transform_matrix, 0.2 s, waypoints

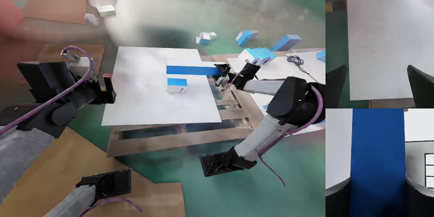R 547 -385 126, 65 75 -15, 22 0 97, 55. L 378 261 187, 79 -11 -60, -14 -99 0, 87. Camera 113 57 557, 39 -12 -91, -14 -99 7
right matrix: -0.728 0.224 0.648 0.547 0.665 -0.002 0.747 -0.385 0.169 0.975 -0.147 0.126; gripper: 0.055
left matrix: 0.598 -0.141 0.789 0.378 -0.086 -0.990 -0.112 0.261 0.797 -0.001 -0.604 0.187; gripper: 0.087

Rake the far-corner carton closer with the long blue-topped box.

right matrix: -0.732 0.227 0.642 0.546 0.658 -0.007 0.753 -0.385 0.175 0.974 -0.144 0.124; gripper: 0.014
left matrix: 0.598 -0.140 0.789 0.378 -0.086 -0.990 -0.110 0.260 0.797 -0.002 -0.604 0.187
